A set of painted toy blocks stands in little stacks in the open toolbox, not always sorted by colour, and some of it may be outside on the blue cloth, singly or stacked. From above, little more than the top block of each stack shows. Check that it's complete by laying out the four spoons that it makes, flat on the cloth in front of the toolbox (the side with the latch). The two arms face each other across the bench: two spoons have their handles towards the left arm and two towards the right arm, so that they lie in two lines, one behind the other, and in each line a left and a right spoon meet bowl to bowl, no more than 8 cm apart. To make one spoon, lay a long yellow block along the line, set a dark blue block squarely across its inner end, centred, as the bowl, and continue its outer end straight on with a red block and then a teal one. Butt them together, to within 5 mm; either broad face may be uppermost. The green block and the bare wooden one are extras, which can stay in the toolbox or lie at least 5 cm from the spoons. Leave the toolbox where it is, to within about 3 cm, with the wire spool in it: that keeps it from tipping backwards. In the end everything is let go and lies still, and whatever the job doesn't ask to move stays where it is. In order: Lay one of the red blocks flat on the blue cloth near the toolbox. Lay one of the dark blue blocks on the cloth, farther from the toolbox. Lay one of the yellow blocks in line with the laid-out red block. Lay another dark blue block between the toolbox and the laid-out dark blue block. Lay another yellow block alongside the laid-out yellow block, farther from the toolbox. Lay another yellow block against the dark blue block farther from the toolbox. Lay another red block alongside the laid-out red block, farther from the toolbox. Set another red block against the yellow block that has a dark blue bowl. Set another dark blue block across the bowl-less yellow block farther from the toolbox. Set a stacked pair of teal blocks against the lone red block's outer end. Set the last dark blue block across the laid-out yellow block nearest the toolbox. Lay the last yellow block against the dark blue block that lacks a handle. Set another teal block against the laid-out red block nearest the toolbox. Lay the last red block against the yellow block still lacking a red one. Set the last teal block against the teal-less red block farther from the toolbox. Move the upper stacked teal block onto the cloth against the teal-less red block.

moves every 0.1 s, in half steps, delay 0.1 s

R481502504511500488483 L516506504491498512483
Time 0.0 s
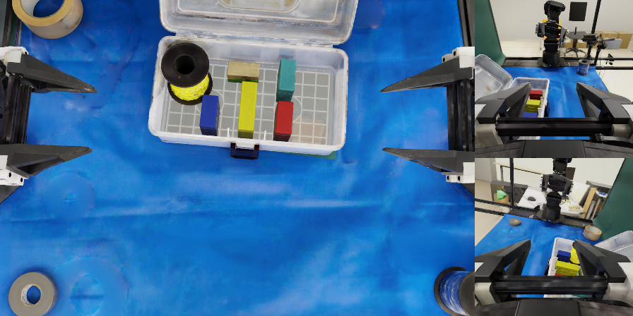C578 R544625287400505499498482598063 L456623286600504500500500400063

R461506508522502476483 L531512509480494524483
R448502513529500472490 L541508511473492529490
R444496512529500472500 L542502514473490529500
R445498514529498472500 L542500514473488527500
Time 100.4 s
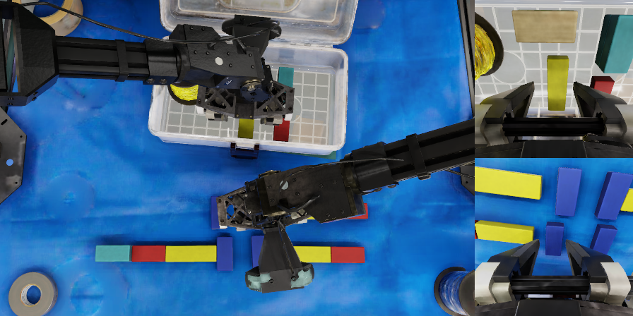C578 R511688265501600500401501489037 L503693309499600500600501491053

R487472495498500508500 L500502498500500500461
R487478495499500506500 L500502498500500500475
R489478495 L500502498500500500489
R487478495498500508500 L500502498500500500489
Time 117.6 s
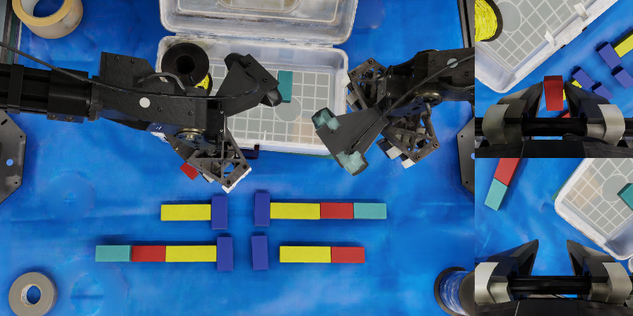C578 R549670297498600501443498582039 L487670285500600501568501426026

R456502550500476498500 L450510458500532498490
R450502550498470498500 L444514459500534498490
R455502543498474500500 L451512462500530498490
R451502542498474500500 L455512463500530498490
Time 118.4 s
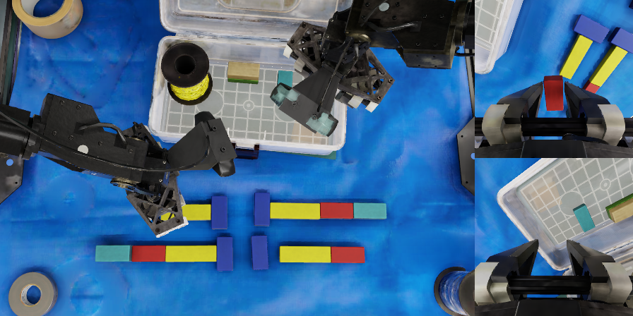C578 R533671313499600501418498557039 L470676273501600501538501407026

R449520534498464498500 L458526470500538502490
R454524531498466498500 L460526468500540500490
R462524524498466498500 L469526475500540500490
R467526521498466498500 L474526480500540500490
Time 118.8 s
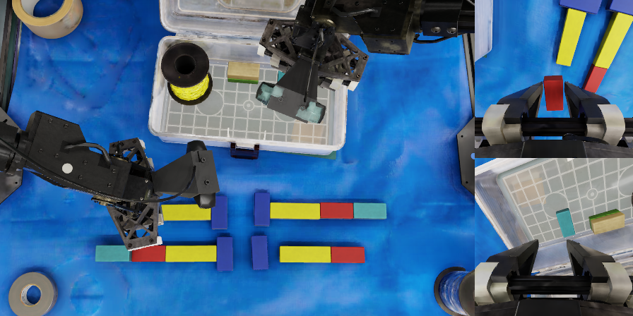C578 R525674319500600501407499537039 L464680268500600501517501401026

R472526514498464500500 L482526488500530500490
R477524511498466500500 L490526492500520500490
R487516505500478500500 L495520495500510500490
R494516501500488500500 L495522497502506502490
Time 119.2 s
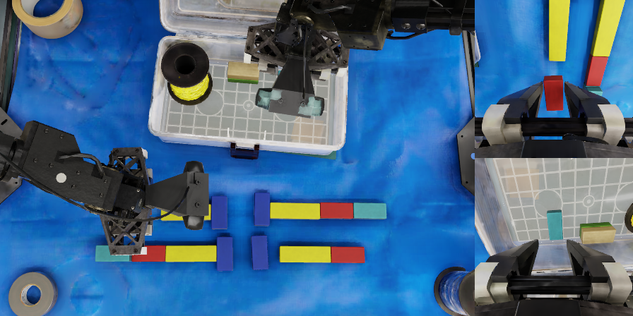C578 R521678322500600501401500516039 L462683266501600501502501400026

R496516499500492500500 L493522496
R498516498498492500500 L493522496
R501516496 L493520496
R503516497 L493520496
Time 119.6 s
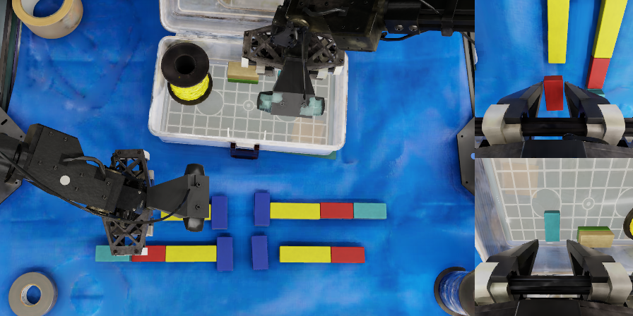C578 R520681322500600501400500510039 L462685266501600501501501400026

R503514497 L495518497
R507518495 L493514496
R508520494 L492512498
R510516494 L492510498
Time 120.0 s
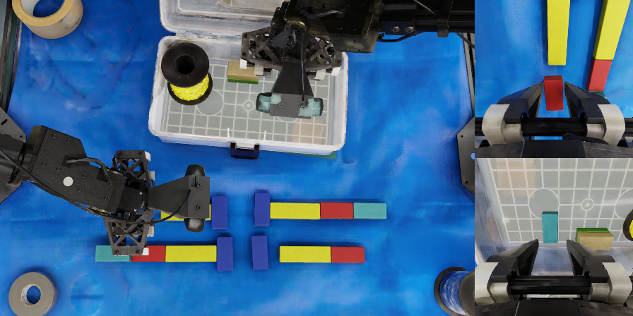C578 R519682322499600501400499509039 L462687266501600501501501400026

R510512494 L495508497
R510510494 L492508498
R510508494 L495506497
R510508492 L496506499
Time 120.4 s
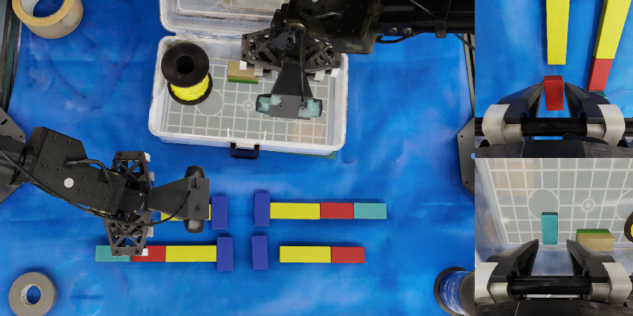C578 R519683323499600501400499509039 L461687266501600501500501400026

R510506492
R507504495
R504502499
hold
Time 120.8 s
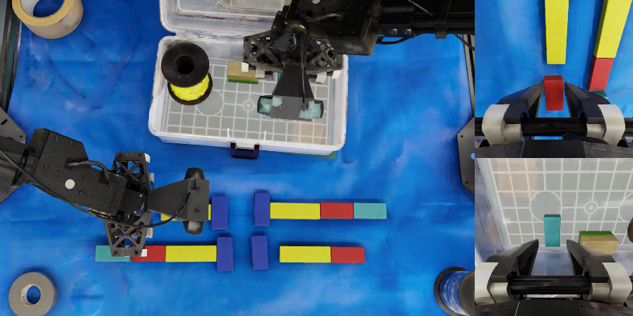C578 R520684322500600500400500509039 L461688266500600502500502400026

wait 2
R502512498500500500507 L501510506500504500490
R504526499500500500507 L504522511500508500490
R502536498 L513522507498506498490
R500542498 L524518503
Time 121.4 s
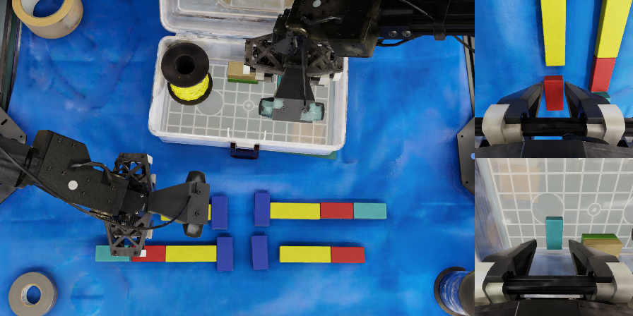C578 R521687322500600500400500510046 L461690266500600501495501400026

R500536500 L529508500
R500530500 L533502499
R500518500 L531496497
R500510500 L529494498
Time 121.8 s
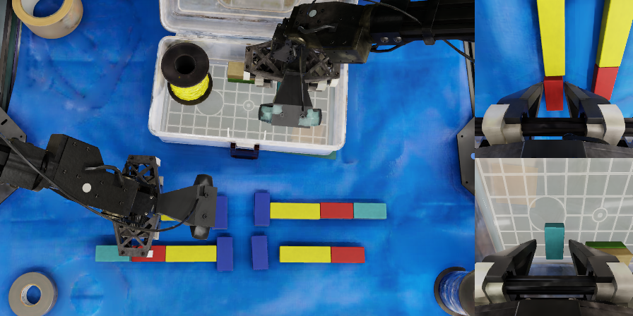C578 R521692322500600500400500510046 L463693266500600501494501400026

L522494501
L518494502
L518494502499496496515
L516494502499496496515
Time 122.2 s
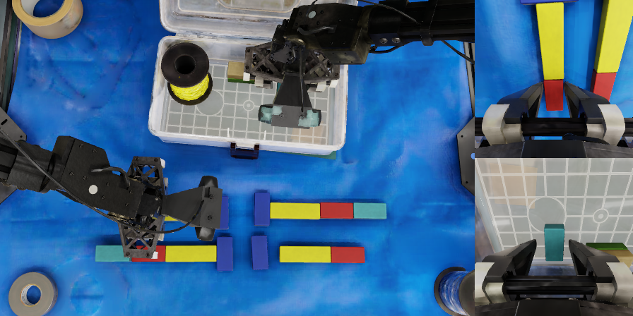C578 R521693322500600500400500510046 L465693265500600502494501400027

R500504500500500500468 L516494502499496496511
R498502500500500500468 L516494504
R500502500500500500481 L516462502497496495500
R500502500500500500490 L514434503499498496500
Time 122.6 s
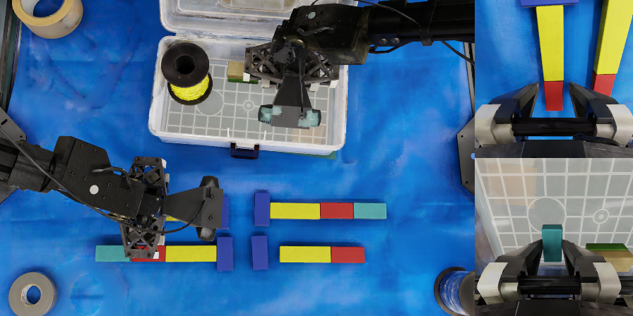C578 R521693322500600500400500510025 L465693265500600501494501400040

R500502500500500500490 L510422502497498493500
R500502500500500500490 L491432486499498496511
L472446471498500498511
R496472501502500502490 L467454464500500500507
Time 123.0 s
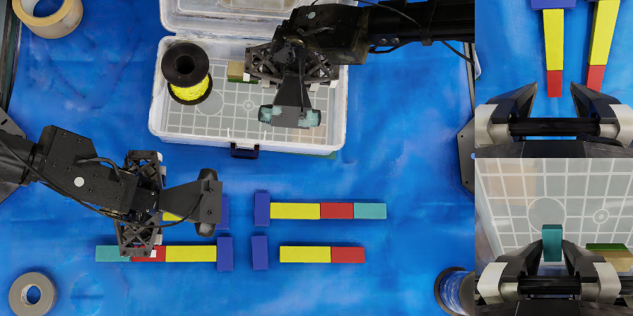C578 R521693322500600500400500510025 L465683265501600501496501400047

R493442503501500504490 L466460461
R487414505503500507490 L466464468
R482424506504500509490 L477476483500500500500
R498436491503516507490 L472474479500498500500
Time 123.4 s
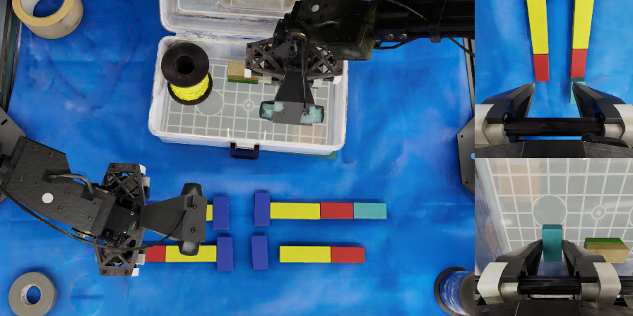C578 R521687321501600500400501510025 L461677259501600501496501400051

R512444472501530504490 L465468472
R525438454501536504490 L461474464
R531442437502534502490 L462486467500500500500
R523452444501524504490 L470496477
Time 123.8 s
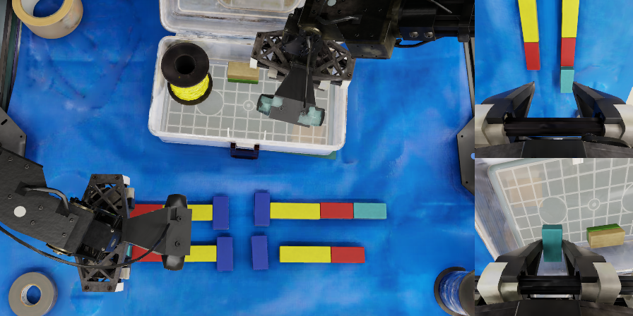C578 R524679317500600500404500528025 L456673254501600501498501400051

R523456442499522504490 L475502482
R530456439500526502490 L475508482500498502500
R531456435500524502490 L475510482
R532468429502524502490 L477514485
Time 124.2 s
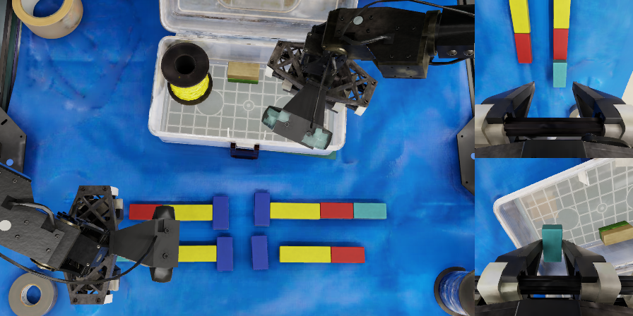C578 R529673308500600500410500544025 L453673251500600501499501400051

R536480424499528504490 L481516485500498500500
R531488435500524502490 L482514488
R531492433500524502490 L487518493
R534494432499528504490 L488520497
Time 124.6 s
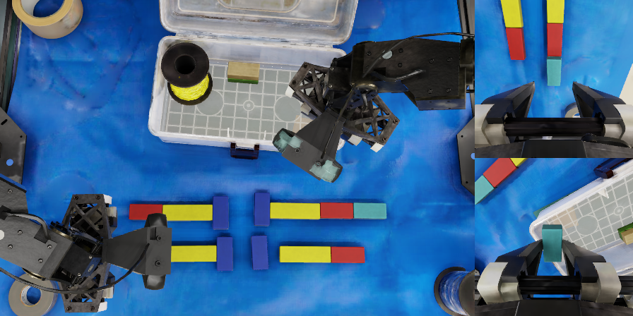C578 R535670297500600500419500559025 L451675248501600500500500400051

R529494437501524504490 L491522502
R531494433499524504490 L491522502
R534494430500526502490 L491522502
R531496437500524502490 L489518502
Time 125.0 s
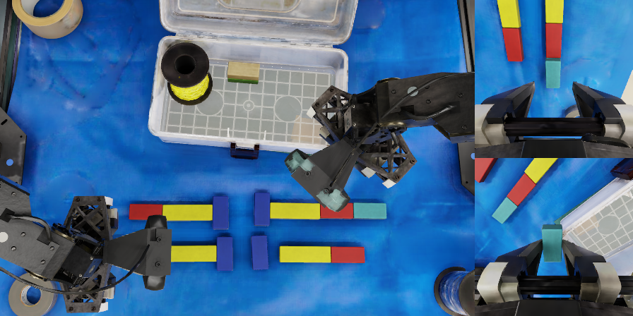C578 R541670286500600500431500573025 L451678248502600500500500400051

R529502435500522502490 L491518502
R532508431500526502490 L489518502
R531510435500524502490 L491516502
R531512435499524504490 L491512502
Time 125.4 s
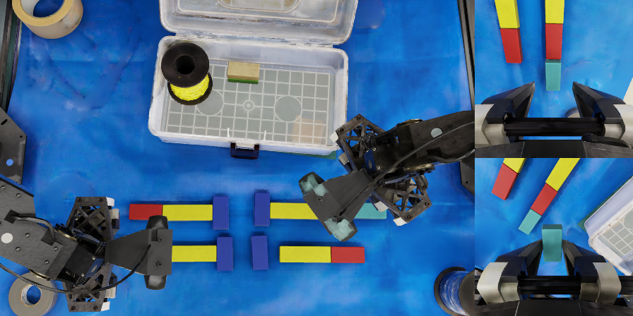C578 R547671275500600500445500583025 L451680248502600500500500400051

R534516432499526504490 L489510502
R527512445500520502490 L489508502
R527518445500522500490 L489506502
R529524445500530500490 L493506503
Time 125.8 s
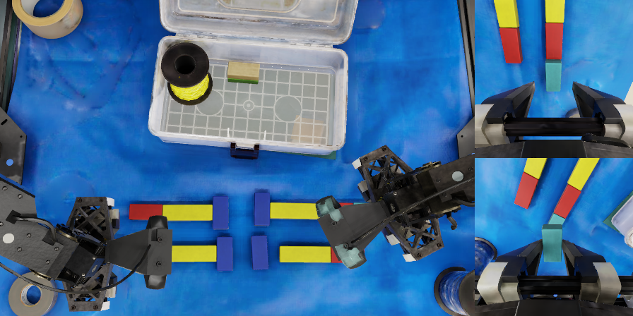C578 R553674265500600500459500591025 L450680248501600500500500400051

R530526441500532500490 L496504501
R529526443500530500490
R523526452500530500490
R522526458500530500490
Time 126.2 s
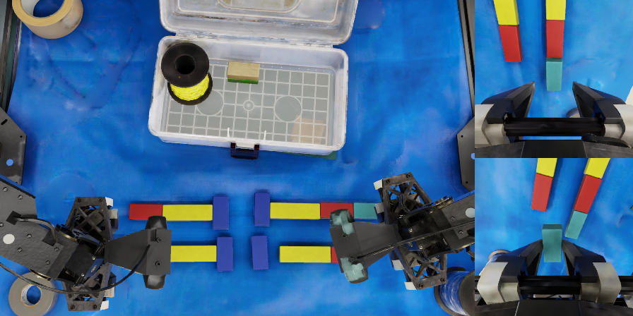C578 R558678256500600500480500598025 L450681248500600501500501400051

R518526467500532500490
R514526473500530500490
R508518483500518500490
R504518491502506500490
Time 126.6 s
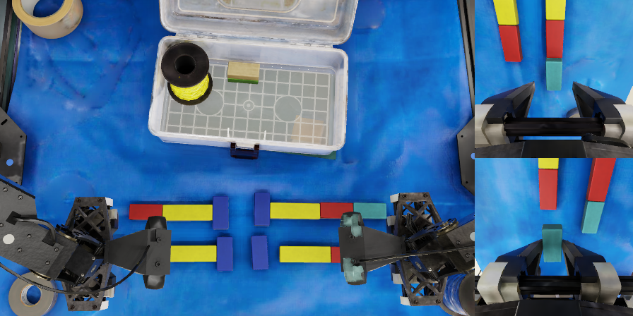C578 R561682251500600500500500600025 L450681248500600501500501400051

R501520494
R501518496
R501516496
R502518498
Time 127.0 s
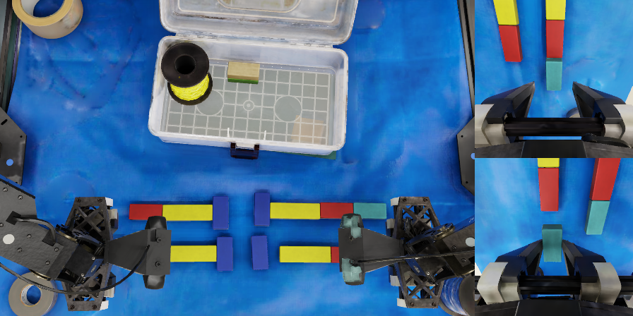C578 R561685250500600500502500600025 L450681248500600501500501400051

R500516498
R500514498
R500514498
R500510498
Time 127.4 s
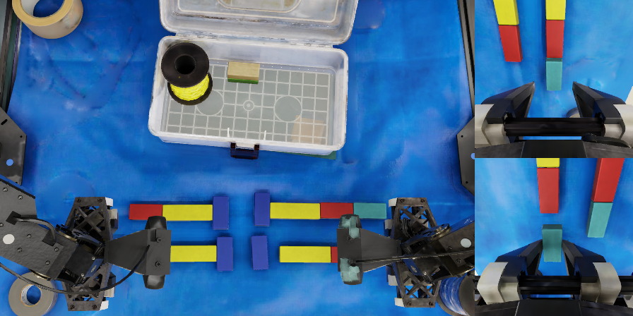C578 R561687250500600500502500600025 L450681248500600501500501400051

R502508498
R500504498
R502504498
R502502498
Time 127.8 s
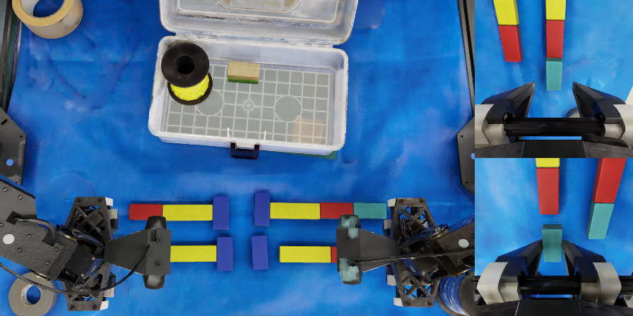C578 R561688250500600500502500600025 L450681248500600501500501400051

hold
hold
hold
hold
hold
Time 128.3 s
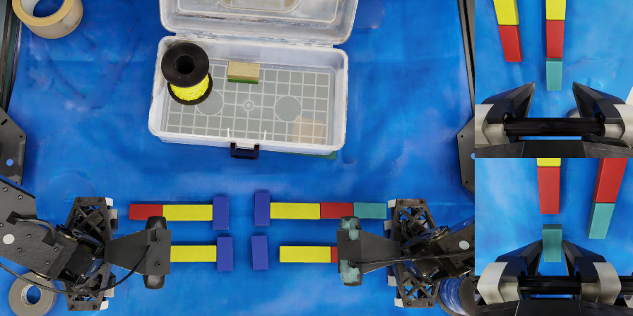C578 R561688250500600501501499600025 L450681248500600501500501400051

hold
R498512498 L500514500
R498524498500502500490 L500528500
R488524497498502502490 L500538500
R476518499497504503490 L500540502
R473510500 L500532500502500502488
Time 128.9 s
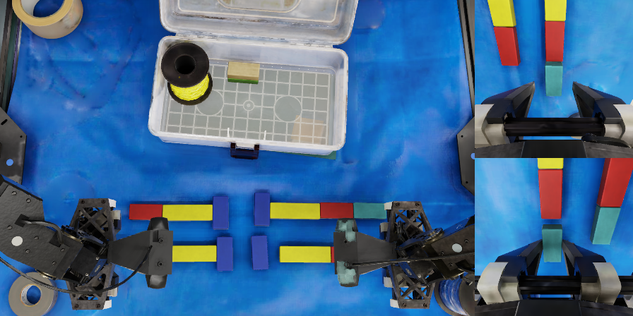C578 R560692249499600500502500600025 L450686248501600501500501400051

R471502502 L498526502502500502488
R467496501 L498514502500500500468
R463496500 L498510500500500500474
R465494500 L498504500500500500485
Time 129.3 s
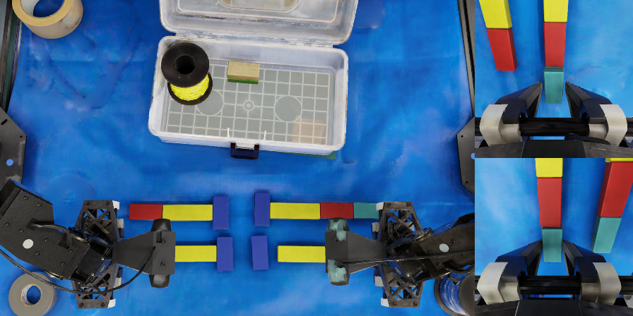C578 R557693249499600500503500600025 L450689248500600501500501400027

R467494501 L498504502500500500489
R473494500 L502474498500500500489
R475494501 L507444495498500498489
R480494499 L510434492497500495490
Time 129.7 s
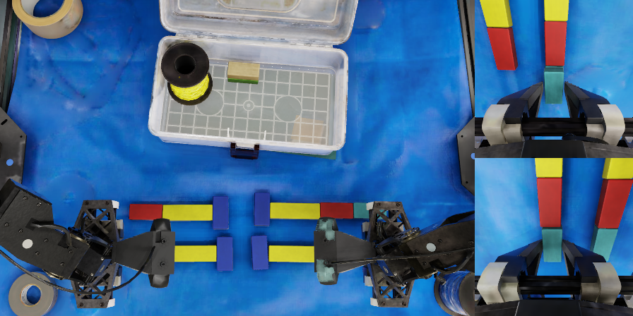C578 R554694249499600500503500600025 L449688249499600502500502400026

R484494500 L506444510495500493490
R487494501 L495462530497500495490
R487496501498500502516 L489472551
R487496501498502502516 L483482568500500500490
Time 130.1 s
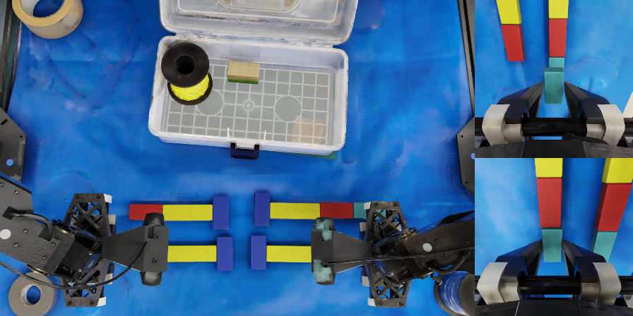C578 R553694249499600500503500600027 L449680251501600501499501400026

R490496500500502502511 L485496568
R494498499 L485508564502498502490
R498470500 L489514549
R498440500498500502500 L494514536
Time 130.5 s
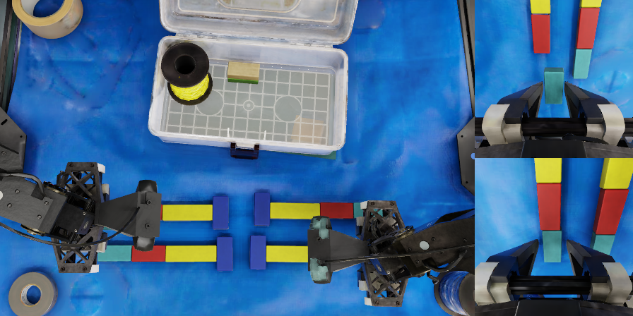C578 R552693250499600500503500600039 L446681262500600502499502400026

R498430498 L497512524
R507450514500498502500 L498514516
R518470529 L500518508
R525480555 L499522506
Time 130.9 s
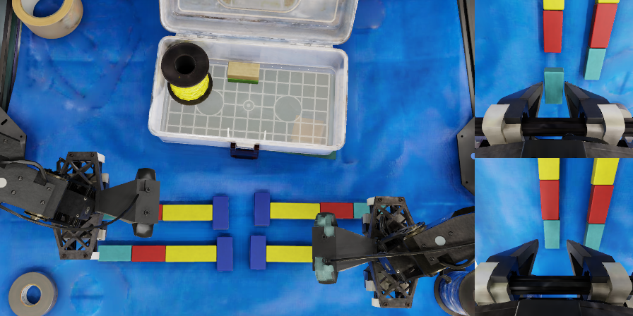C578 R552684250498600499503501600039 L445683265500600502499502400026

R528484574 L501522504
R522490558 L499516504
R522492558 L499514504
R528492568 L499516506
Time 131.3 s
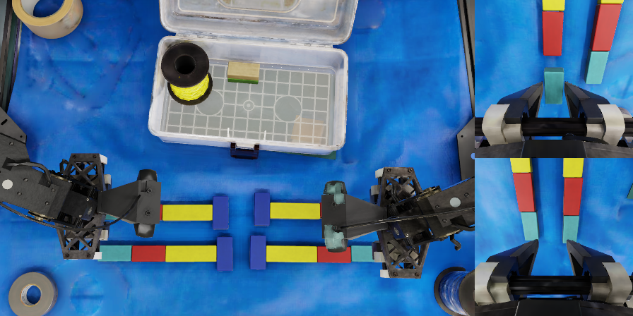C578 R555681260498600499502501600039 L445686265501600501499501400026

R523494561 L499512506
R525492563 L499508506
R528492568 L499506506
R524494559 L499504506
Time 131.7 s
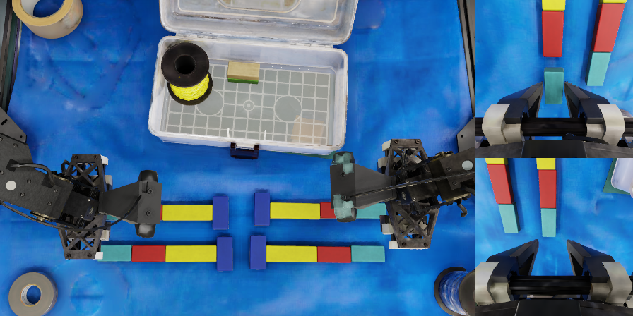C578 R558679271497600499501501600039 L445687265501600501499501400026

R526494559503502497500 L499504506
R527492561 L499504506
R526490565
R527492563
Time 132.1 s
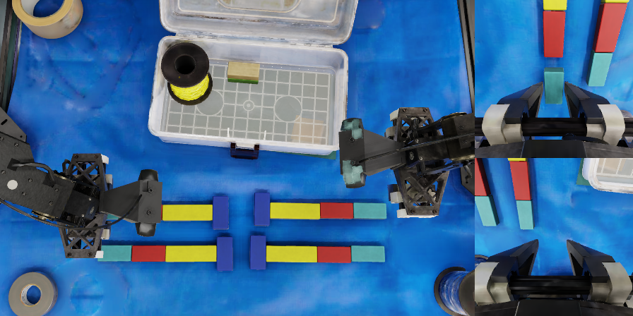C578 R560676282497600500502500600039 L445688265500600501499501400026

R525494555
R524494548
R522494540501500494500
R519494533
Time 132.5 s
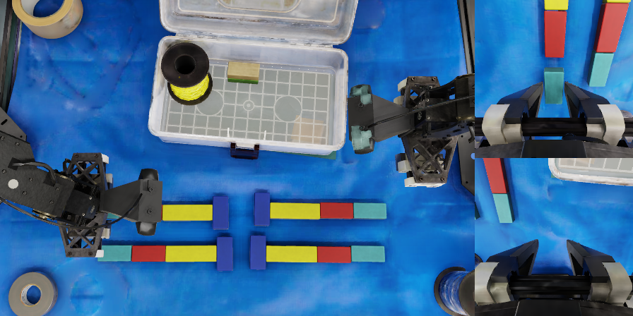C578 R563674291498600500502500600039 L445688266500600501499501400026

R514498520
R510504519
R509510516
R508510512
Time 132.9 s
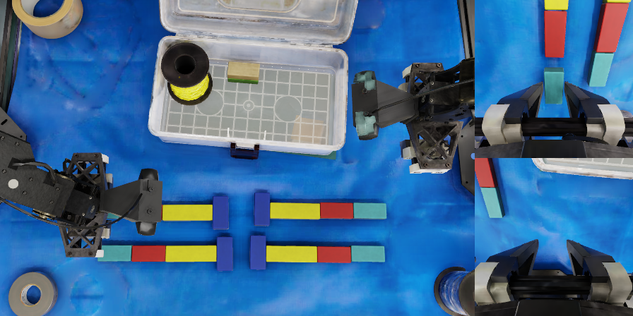C578 R565673296499600501502499600039 L445688266500600501499501400026

R510514510
R510518510
R510518510
R512520509
